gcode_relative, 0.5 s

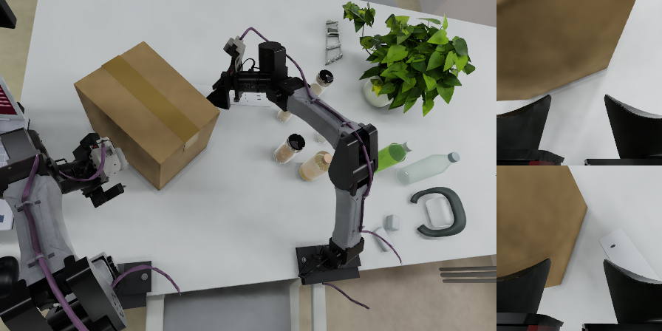R 482 40 127, 23 88 -42, 83 -41 -39, 86. L 248 289 126, 42 -73 -54, -90 -40 -16, 87. Camera 2 196 852, 32 -30 -90, -10 -95 28

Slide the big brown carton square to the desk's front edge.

T1 G91 G1 X13.5 Y19.5 Z-6.4 A0.8 B1.4 C3.0 S86.6
T2 G91 G1 X0.0 Y-3.1 Z-6.0 A0.2 B-0.5 C-2.7 S87.0
